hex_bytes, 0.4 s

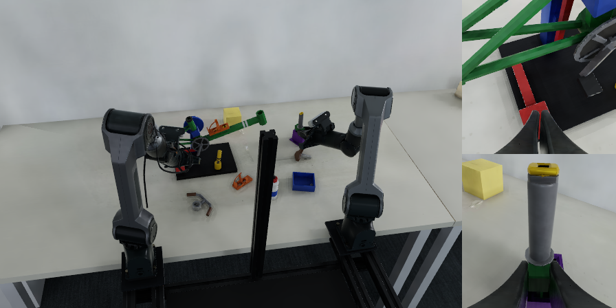R 273 941 1199, -58 35 74, 76 -8 64, 16. L -154 917 1014, 12 75 65, 98 0 -18, 0. Camera 1000, 1 66 75, 100 -2 0

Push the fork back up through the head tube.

8FD81779A7F97FB808FFF800800800800800800FFF
